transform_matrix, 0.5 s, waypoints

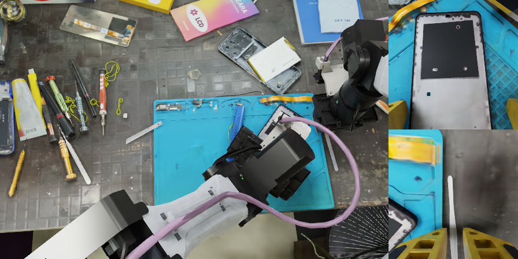R 328 -269 20, -1 0 -100, 7 -100 0, 14. L 277 -148 21, 48 -41 -77, -65 -76 0, 89. Camera 99 15 699, 33 -2 -94, -7 -100 0
right matrix: 0.998 0.070 -0.009 0.328 0.070 -0.998 0.002 -0.269 -0.009 -0.002 -1.000 0.020; gripper: 0.014
left matrix: 0.584 -0.653 0.483 0.277 -0.506 -0.757 -0.412 -0.148 0.635 -0.004 -0.773 0.021; gripper: 0.089

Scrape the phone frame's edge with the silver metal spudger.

right matrix: 0.997 0.081 -0.019 0.323 0.081 -0.997 0.001 -0.269 -0.019 -0.003 -1.000 0.015; gripper: 0.013
left matrix: 0.592 -0.644 0.485 0.276 -0.502 -0.765 -0.403 -0.144 0.630 -0.005 -0.776 0.017; gripper: 0.088
